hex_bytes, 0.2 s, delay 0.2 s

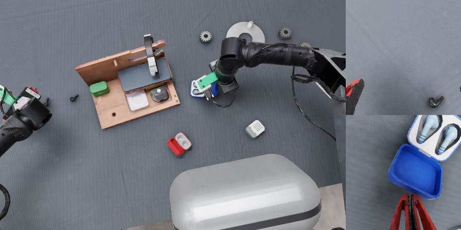R 156 967 345, 0 100 0, -42 0 91, 0. L -471 920 266, -57 75 34, 51 -1 86, 98. Camera 1024, 0 97 25, 100 0 0

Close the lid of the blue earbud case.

8418297DE800800800FFF800800800800800800000
